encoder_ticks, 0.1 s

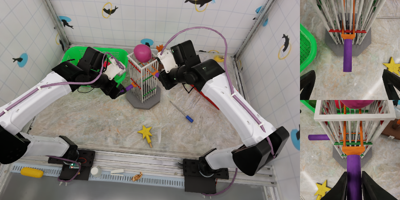R joints 36 80 84 -54 -7 -6, 289 -74 281, 47 46 -75, 70 -72 -1, 18. L joints -31 74 68 -49 9 11, 275 112 224, 43 -44 -79, -70 -71 1, 87. Camera -156 -47 829, 52 2 -85, 8 -100 2
2456,2955,3004,1438,1969,1979,18,1694,2885,2827,1495,2152,2176,87

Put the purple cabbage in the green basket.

2456,2955,3004,1438,1969,1979,0,1682,2902,3026,1313,2118,2129,96
